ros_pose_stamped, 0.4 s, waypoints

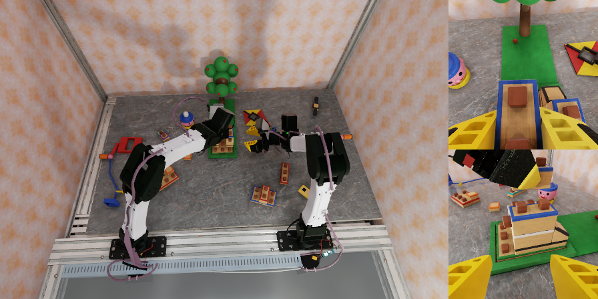R 401 -128 92, 23 94 -25, 97 -24 -1, 56. L 446 3 129, 75 -6 -65, -7 -100 1, 31. Camera -175 4 956, 52 -3 -85, -5 -100 0
right_pose: {position: {x: 0.4011, y: -0.1280, z: 0.0918}, orientation: {x: -0.624, y: -0.484, z: -0.480, w: 0.382}}
right_gripper: {position: 0.0555}
left_pose: {position: {x: 0.4462, y: 0.0028, z: 0.1288}, orientation: {x: 0.909, y: -0.032, z: 0.416, w: 0.018}}
left_gripper: {position: 0.0310}

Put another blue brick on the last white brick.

right_pose: {position: {x: 0.4014, y: -0.1280, z: 0.0921}, orientation: {x: -0.623, y: -0.485, z: -0.479, w: 0.383}}
right_gripper: {position: 0.0556}
left_pose: {position: {x: 0.4347, y: 0.0136, z: 0.1288}, orientation: {x: 0.904, y: -0.007, z: 0.427, w: 0.004}}
left_gripper: {position: 0.0000}
